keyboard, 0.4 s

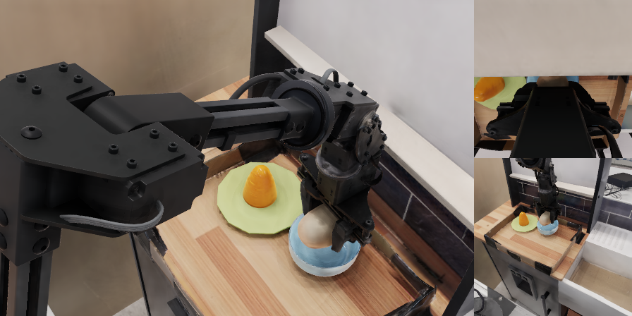R 89 548 370, 0 100 1, 55 0 -84, 36. Camera 604, 0 77 64, 100 0 0

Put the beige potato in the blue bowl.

> f10 s1 x10
